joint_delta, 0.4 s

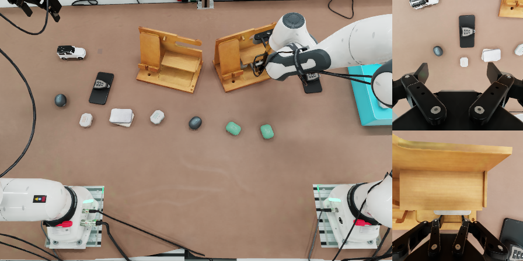R joints 19 33 5 -113 -10 153 13, 582 -261 25, 12 3 -99, 31 -95 0, 50. L joints 0 -2 -2 -101 3 96 10, 541 508 419, -4 6 -100, -23 -97 -5, 88. Camera -48 26 1045, 32 2 -95, -1 -100 -3

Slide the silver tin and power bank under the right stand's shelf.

R525496468447468633534499
